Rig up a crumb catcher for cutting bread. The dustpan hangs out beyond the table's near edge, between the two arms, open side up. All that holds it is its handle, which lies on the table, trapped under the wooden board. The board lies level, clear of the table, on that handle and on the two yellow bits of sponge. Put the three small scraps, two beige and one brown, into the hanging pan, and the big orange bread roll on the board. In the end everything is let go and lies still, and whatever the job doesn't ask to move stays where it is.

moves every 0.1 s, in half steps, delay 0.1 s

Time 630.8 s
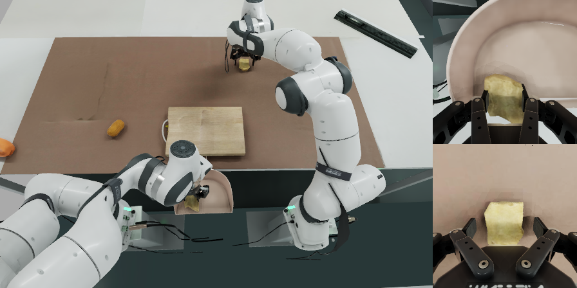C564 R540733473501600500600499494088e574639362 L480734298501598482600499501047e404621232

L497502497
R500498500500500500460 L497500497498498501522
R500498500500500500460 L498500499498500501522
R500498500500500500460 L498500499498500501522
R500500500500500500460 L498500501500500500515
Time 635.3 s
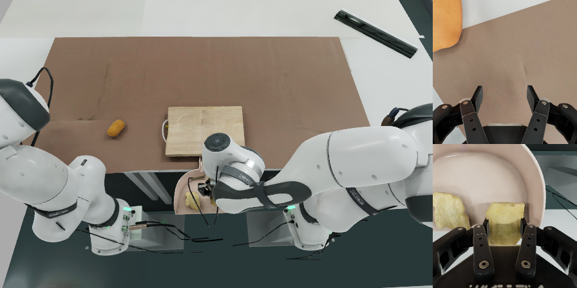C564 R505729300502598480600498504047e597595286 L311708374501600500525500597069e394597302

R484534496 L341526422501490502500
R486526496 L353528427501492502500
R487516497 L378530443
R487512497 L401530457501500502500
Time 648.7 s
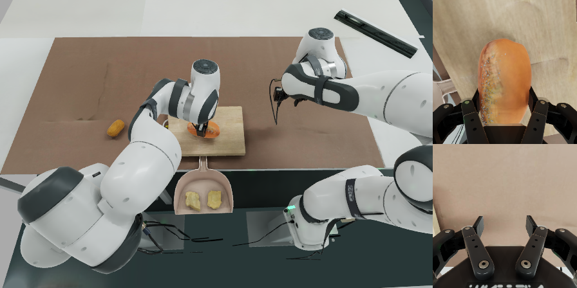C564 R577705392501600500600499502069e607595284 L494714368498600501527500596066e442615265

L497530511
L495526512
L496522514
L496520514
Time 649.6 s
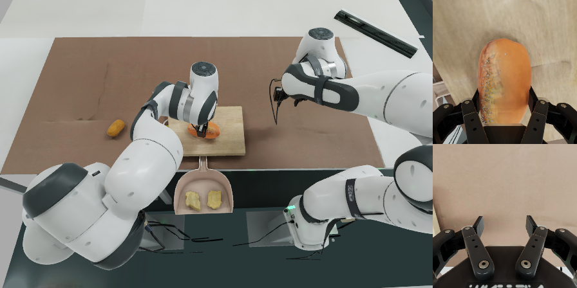C564 R577705392501600500600499502069e607595284 L493717369500600500526500597066e443615267

hold
hold
hold
L498502501501500502521
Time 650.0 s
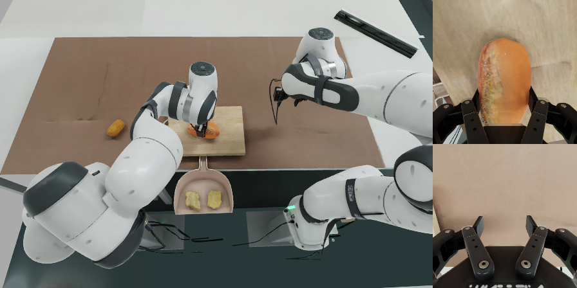C564 R577705392501600500600499502069e607595284 L493718370500600500526500597066e443615267

L498500501501500502521
L498500501501500502521
L498500501501500502514
L500474500
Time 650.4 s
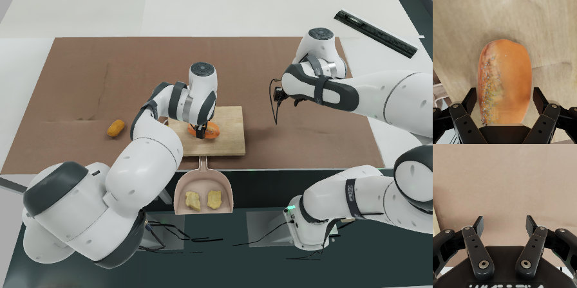C564 R577705392501600500600499502069e607595284 L493718370500600500526500596086e443615267

L500448500
L498414501500504500500
L493388496501510502500
L463392494501522504500
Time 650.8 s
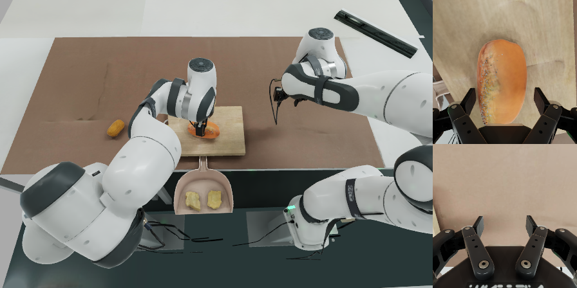C564 R577705392501600500600499502069e607595284 L493713371501600501527499596087e442614267

L438410493501532504500
L394442492499546504500
L359470492499558504500
L340494491497568505500
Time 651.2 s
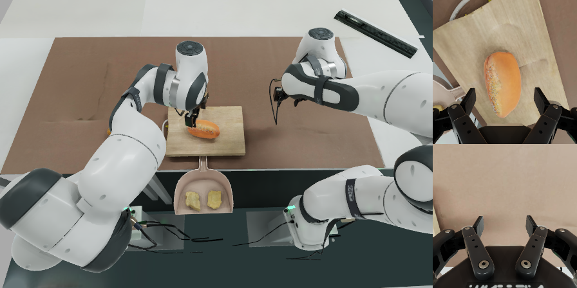C564 R577705392501600500600499502069e607595284 L484700373502600502544498590087e436611264

L337508488497576505500
L343514490499580504500
L350516492501584504500
L355516493503586503500
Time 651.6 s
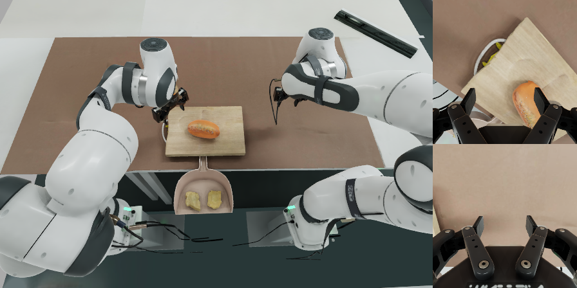C564 R577705392501600500600499502069e607595284 L460701373502600500575499566087e429608261

L357516494501586504500
L357516494501586504500
L358514496501586504500
L358518496501584502500
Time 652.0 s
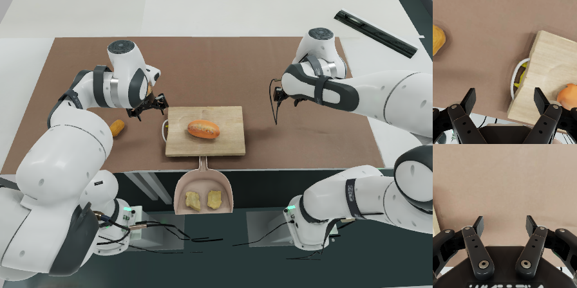C564 R577705392501600500600499502069e607595284 L437704374501600500597499526087e423606260

L358522496501584502500
L358532498501580502500
L363540499499576502500e443476526
L381550498499564502500e446474538
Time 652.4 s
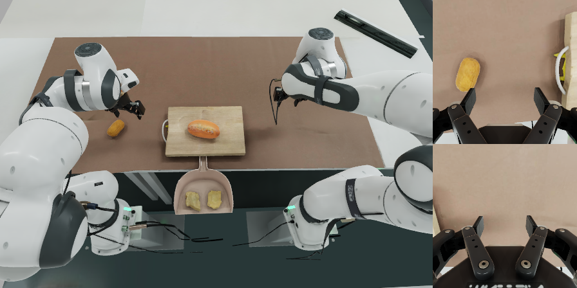C564 R577705392501600500600499502069e607595284 L414707375501600501598499482087e418604261

L400558499496552501500
L431556499496538501500
L452550499496528501500
L471534500497518503500
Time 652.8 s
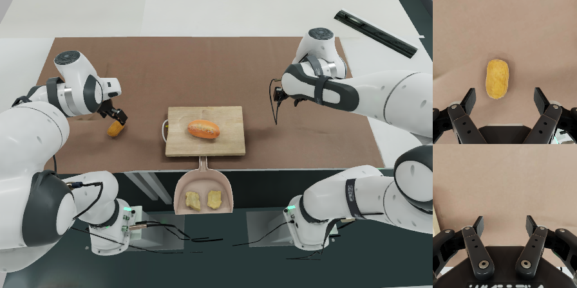C564 R577705392501600500600499502069e607595284 L398715376502600501591499458087e412601267

L479522500499512502500
L485510498499508502500
L489504497
L491500496
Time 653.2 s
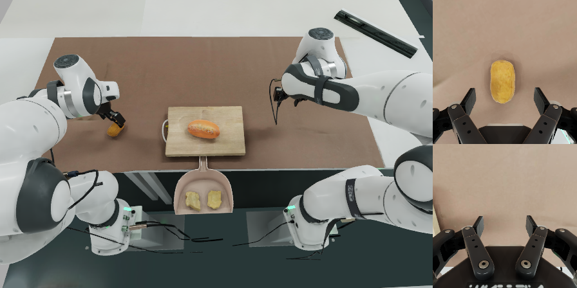C564 R577705392501600500600499502069e607595284 L395719376502600500588498452087e411599271

L493500496
L493500496
L493500496
L495500497
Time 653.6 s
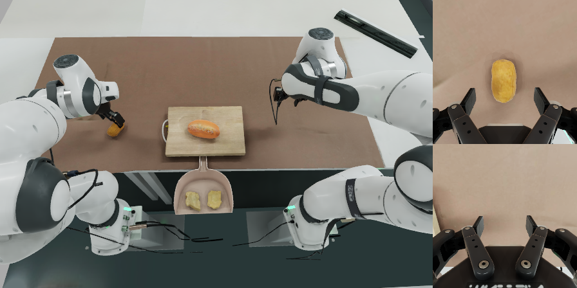C564 R577705392501600500600499502069e607595284 L395718376501600500587499451087e410599271

hold
hold
hold
hold
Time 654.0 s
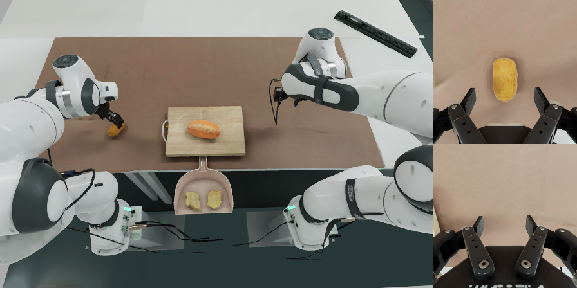C564 R577705392501600500600499502069e607595284 L394718376501600500587499450087e410599270

hold
hold
hold
hold
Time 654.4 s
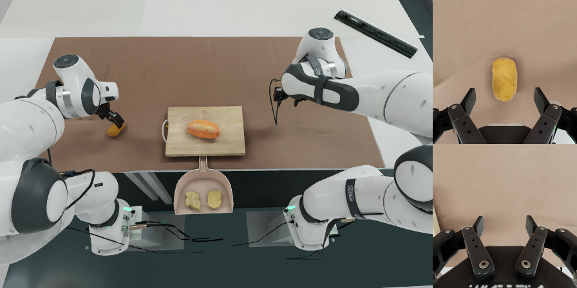C564 R577705392501600500600499502069e607595284 L394718376501600500587499451087e409599270

L500524500
L500548500
L502560499
L504562499
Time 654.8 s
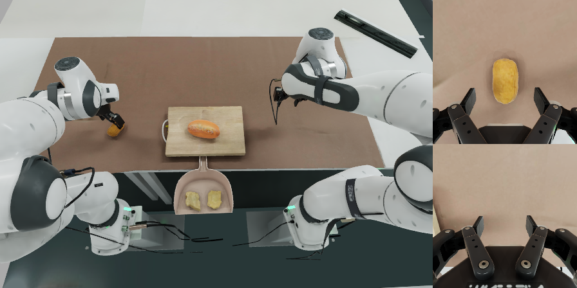C564 R577705392501600500600499502069e607595284 L394722376501600500587500451087e409599272

L504546501
L505532503
L505516503
L503506503
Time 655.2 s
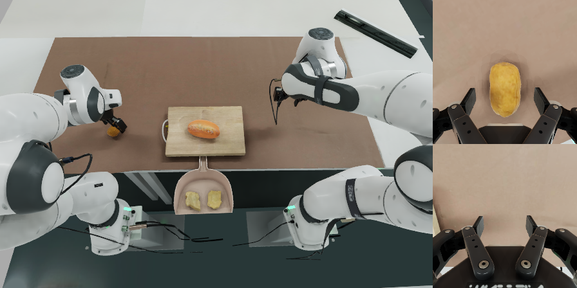C564 R577705392501600500600499502069e607595284 L394729375501600499587499451087e407597278

hold
L502498501
L502498501
L502498501
hold
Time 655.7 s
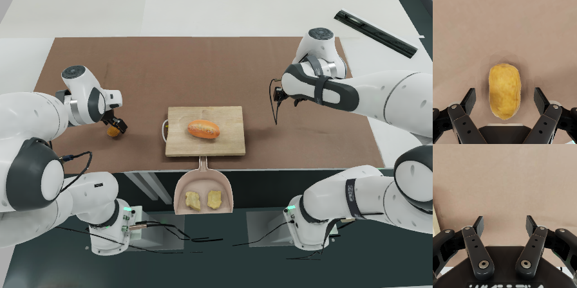C564 R577705392501600500600499502069e607595284 L394729375501600499587499451087e407597279

hold
hold
L496496501
L496496501
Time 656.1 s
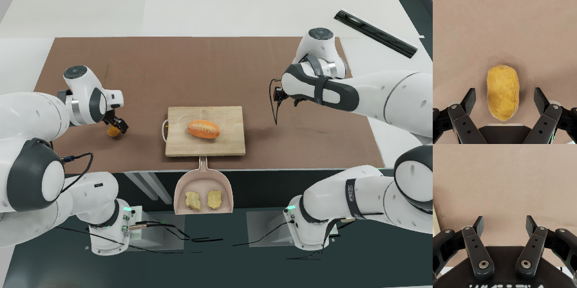C564 R577705392501600500600499502069e607595284 L395730375501600499587499451087e407597279

L496496501
L498496501
hold
hold
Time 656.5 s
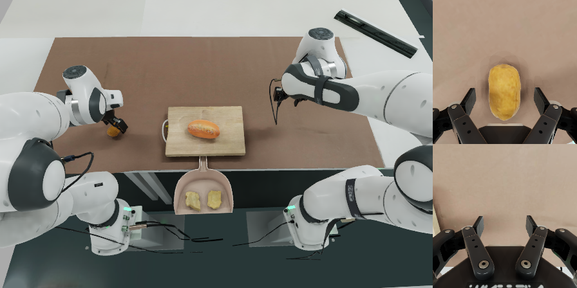C564 R577705392501600500600499502069e607595284 L394730375500600499587499451087e407597279

hold
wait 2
L500496500500500500460
L500498500500500500460
L499500498500500500460
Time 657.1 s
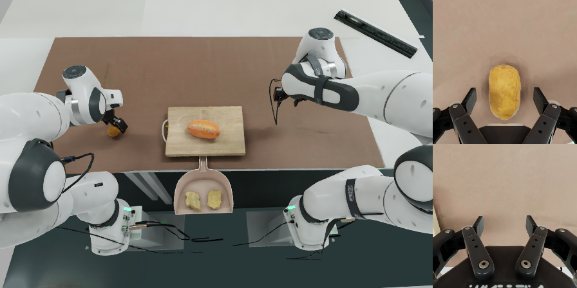C564 R577705392501600500600499502069e607595284 L394729376500600500587499451077e408597279

L499500498500500500460
L499500498500500500460
L499500498500500500460
L501502498500500500463
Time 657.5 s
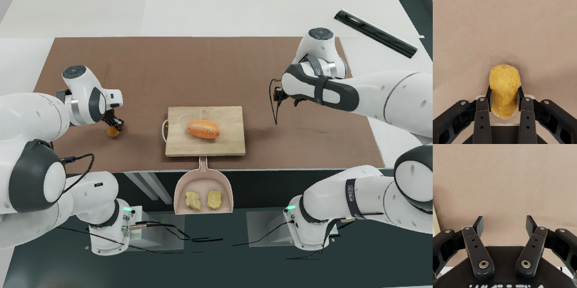C564 R577705392501600500600499502069e607595284 L394729376500600500587500452037e408597279

L501502498500500500463
L501476498498500501463
L503450497
L522420496498498501490
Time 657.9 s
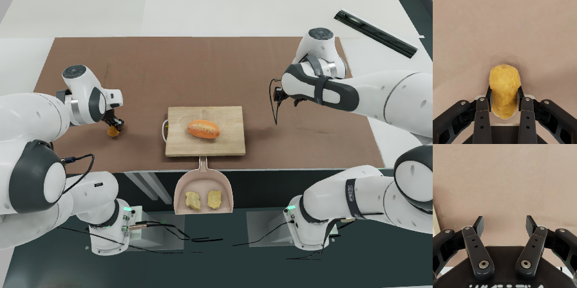C564 R577705392501600500600499502069e607595284 L395728376501600500587499452037e408598277

L538398496499494502490
L586404488499490502490
L630416482499486502490
L664442471497484503490
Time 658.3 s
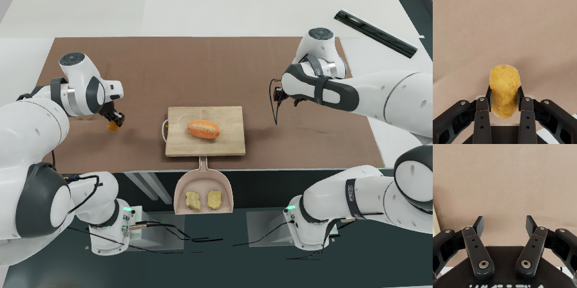C564 R577705392501600500600499502069e607595284 L401716375500600498589499454037e411600268

L678462460495482504490
L677478448493478504490
L671486442492476502490
L664490431490476503490
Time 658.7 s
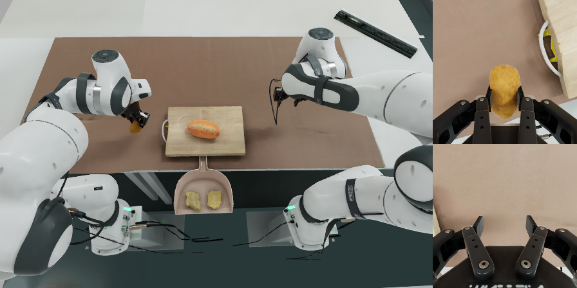C564 R577705392501600500600499502069e607595284 L427710368498600496593500463037e413603260

L659492424490476503490
L656492411490476501490
L651492402492474500490
L643490389492474500490
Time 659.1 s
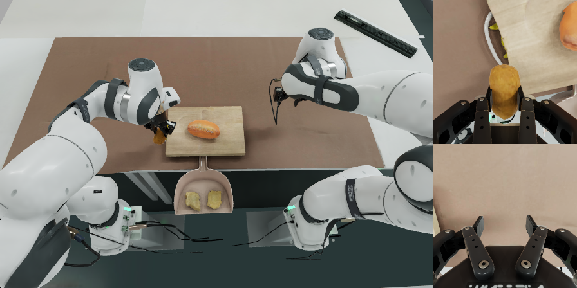C564 R577705392501600500600499502069e607595284 L452710356498600490597500475037e413605257

L635488381492476500490e478506479
L626490371492476500490e474508474
L618492365492478500490
L608502360494478500490
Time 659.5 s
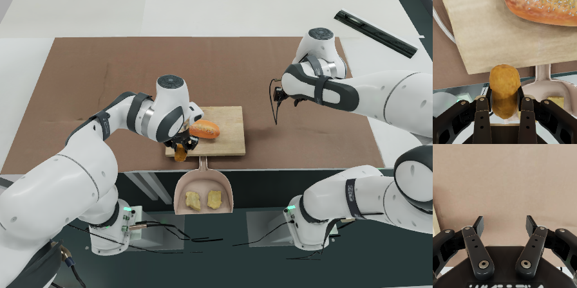C564 R577705392501600500600499502069e607595284 L472711337499599485599499487037e411606253

L599510356494480500490
L583528365496482501490
L569542377496486501490
L548558418499488498490
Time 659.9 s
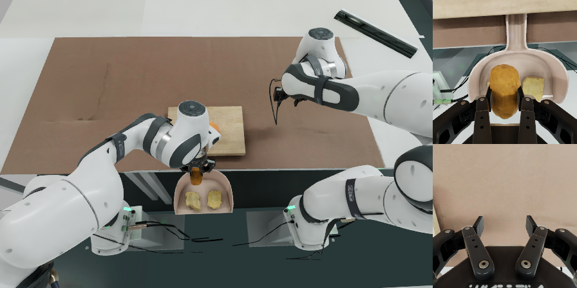C564 R577705392501600500600499502069e607595284 L486715315499598481600500497037e409608249

L531570456499492498490
L516566483499494496490
L512560497497496497490
L514544498495496495490
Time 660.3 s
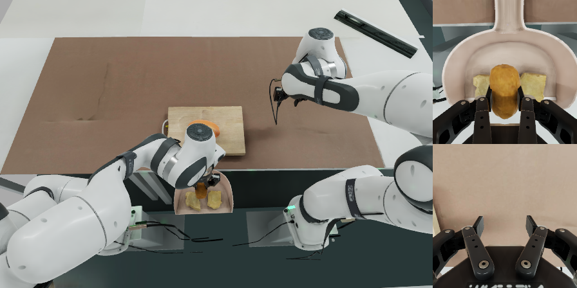C564 R577705392501600500600499502069e607595284 L489726308499599483600501500037e410609247

L518534497493498496490
L521522494493500496490
L523514492492500494490
L523506492494500493490
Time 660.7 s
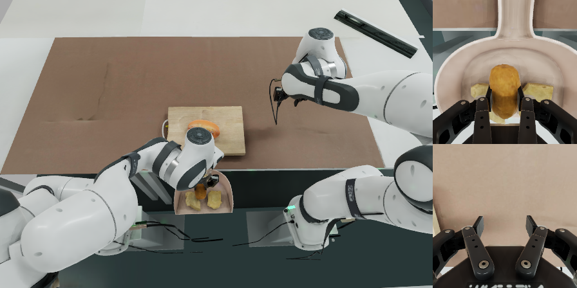C564 R577705392501600500600499502069e607595284 L489732309498599483600502502037e413608250

L521502492494500493490
L519500493495502495490
L519498493495502495490
L519498493496502495490
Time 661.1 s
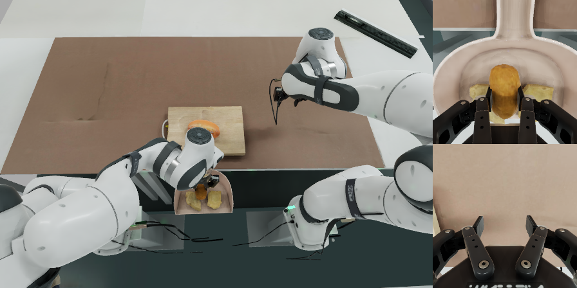C564 R577705392501600500600499502069e607595284 L489732308499598482600502502037e413607252

L519498493496502495490
L519498493495502495490
L516496491495502497490
L512496492
